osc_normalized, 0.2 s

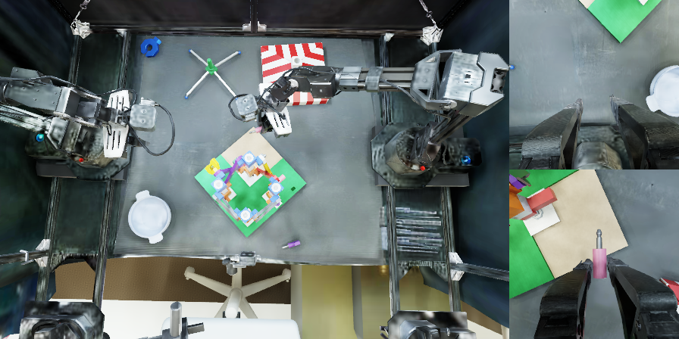R 55 -33 101, -24 37 -90, 94 33 -12, 13. L -10 257 216, 0 -34 -94, -100 0 0, 28. Camera -218 -22 935, 18 1 -98, 3 -100 0

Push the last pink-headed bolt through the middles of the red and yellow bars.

[-0.204, -0.187, 0.137, -0.014, 0.107, 0.255, 1.00, 0.000, 0.000, 0.000, 0.000, 0.000, 0.000, 0.06]
